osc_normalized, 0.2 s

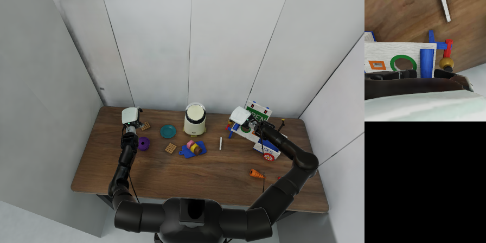R 573 -252 148, 24 -15 -96, 48 88 -2, 29, tips -42 130 170, -41 184 164, -32 123 99, -54 126 97, -74 129 93. L 557 300 167, 49 -29 -82, 87 20 44, 65, tips 13 111 183, 14 198 175, 16 127 110, 35 129 106, 53 131 102. Camera -137 25 1165, 57 4 -82, 6 -100 0

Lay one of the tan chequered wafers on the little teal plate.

[-0.002, 0.001, -0.001, 0.000, 0.000, 0.000, 0.25, 0.000, 0.000, 0.000, 0.000, 0.000, 0.000, 0.000, 0.000, 0.000, 0.000, 0.000, 0.000, 0.000, 0.000, 0.000, 0.050, 0.036, -0.168, -0.016, 0.169, 0.123, -0.56, 0.000, 0.000, 0.000, 0.000, 0.000, 0.000, 0.000, 0.000, 0.000, 0.000, 0.000, 0.000, 0.000, 0.000, 0.000]
